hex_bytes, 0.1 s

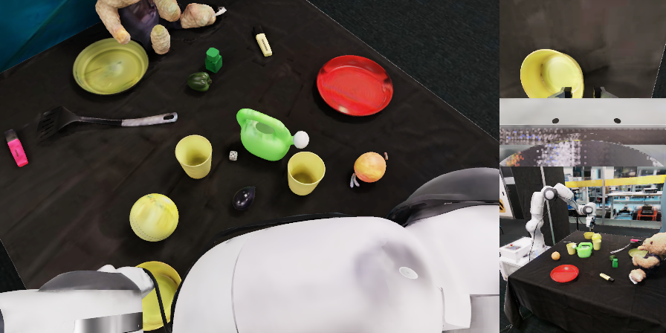R -221 686 64, 17 97 15, -75 22 -62, 31. Camera 761, 1 89 46, 100 -1 0

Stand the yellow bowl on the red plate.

8008058028008008009F1
